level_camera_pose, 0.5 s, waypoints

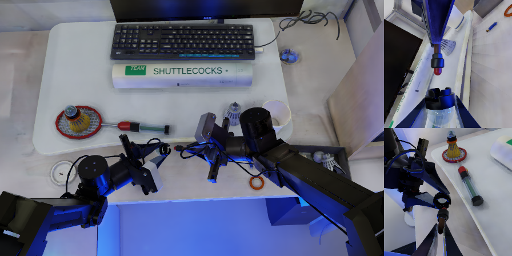R -6 769 313, -89 42 17, 26 16 95, 7. L -81 804 325, 80 16 58, 25 79 -56, 33. Camera 909, 0 90 43, 100 1 0
R499692328411542517526516595007 L480701331580516558525579444033

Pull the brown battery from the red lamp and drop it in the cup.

R504692327411542516525516596000 L478704331575522562531571437000
